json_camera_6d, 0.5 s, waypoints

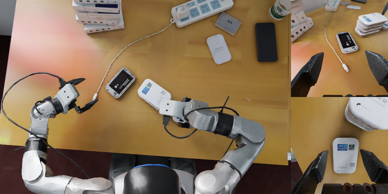R 119 58 1068, -17 11 98, 20 -97 14, 62. L -186 -21 1042, 76 -42 49, 55 83 -14, 77. Camera 1115, 0 -14 -99
{"right": {"position": [0.119, 0.058, 1.068], "rotation": [-0.966, -0.216, -0.144, 0.196, -0.970, 0.143], "gripper": 0.062}, "left": {"position": [-0.186, -0.021, 1.042], "rotation": [0.353, -0.373, -0.858, 0.545, 0.827, -0.135], "gripper": 0.077}}

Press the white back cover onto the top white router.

{"right": {"position": [0.204, 0.066, 1.025], "rotation": [-0.854, -0.241, -0.461, 0.191, -0.970, 0.153], "gripper": 0.076}, "left": {"position": [-0.187, -0.022, 1.043], "rotation": [0.353, -0.373, -0.858, 0.545, 0.827, -0.135], "gripper": 0.078}}
